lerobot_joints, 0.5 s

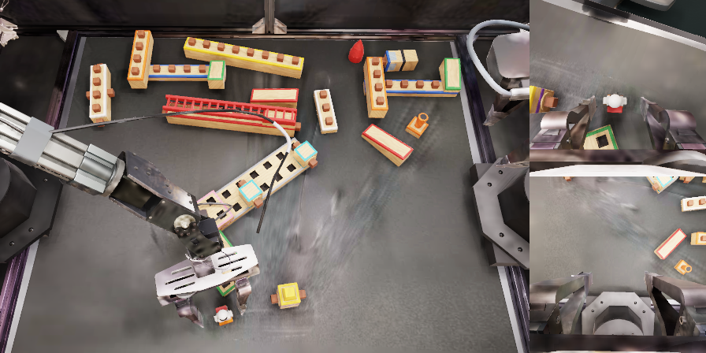R joints 4 -43 29 -2 86 3, -4 -278 287, -1 31 -95, 100 2 -1, 54. L joints -12 20 25 -43 36 -92, -179 72 27, -47 -15 -87, -33 94 2, 57. Camera -254 2 729, 41 0 -91, 1 -100 0
{"right_j1.pos": 4.3, "right_j2.pos": -42.6, "right_j3.pos": 29.1, "right_j4.pos": -1.7, "right_j5.pos": 86.1, "right_j6.pos": 3.3, "right_grip.pos": 79, "left_j1.pos": -12.5, "left_j2.pos": 20.1, "left_j3.pos": 25.3, "left_j4.pos": -43.2, "left_j5.pos": 35.9, "left_j6.pos": -91.8, "left_grip.pos": 83}

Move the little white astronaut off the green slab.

{"right_j1.pos": 4.3, "right_j2.pos": -42.6, "right_j3.pos": 29.1, "right_j4.pos": -1.7, "right_j5.pos": 86.1, "right_j6.pos": 3.3, "right_grip.pos": 78, "left_j1.pos": -12.6, "left_j2.pos": 20.0, "left_j3.pos": 24.9, "left_j4.pos": -43.2, "left_j5.pos": 35.9, "left_j6.pos": -91.5, "left_grip.pos": 76}
